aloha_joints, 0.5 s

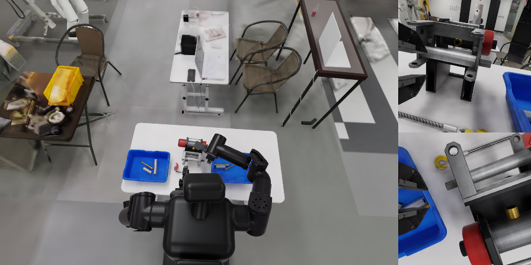R joints -62 -18 78 -84 -45 82 6, 458 -73 163, 16 0 -99, 89 -43 14, 27. L joints -10 31 -74 -101 -21 58 35, 391 94 137, 93 -4 -37, -37 -16 -91, 34. Camera -139 14 1605, 49 0 -87, 4 -100 2
[-0.176, 0.533, -1.286, -1.761, -0.373, 1.018, 0.611, 0.32, -1.084, -0.321, 1.362, -1.467, -0.787, 1.425, 0.106, 0.26]

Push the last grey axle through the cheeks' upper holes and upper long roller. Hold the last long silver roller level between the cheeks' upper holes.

[-0.030, 0.674, -0.817, -2.044, 0.104, 0.999, 0.399, 0.33, -0.724, -0.195, 0.621, -1.232, -1.251, 1.547, -0.798, 0.27]
